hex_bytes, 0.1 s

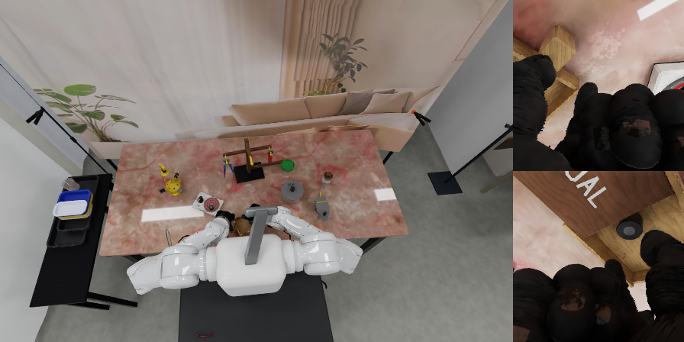R -52 1375 506, -24 94 -23, 69 -1 -73, 33, tips 8 -123 200, 6 -169 199, 8 -122 129, 21 -120 123, 32 -118 111. L -167 1362 472, 29 94 -16, -23 23 95, 35, tips -11 118 190, -10 168 192, -1 122 125, 9 123 120, 18 125 100. Camera 1426, -1 86 51, 100 2 0

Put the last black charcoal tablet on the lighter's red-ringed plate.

800800800800800800A9C8008008008008008008008008008008008008008008008017EE8248008027D999F800800800800800800800800800800800800800800800
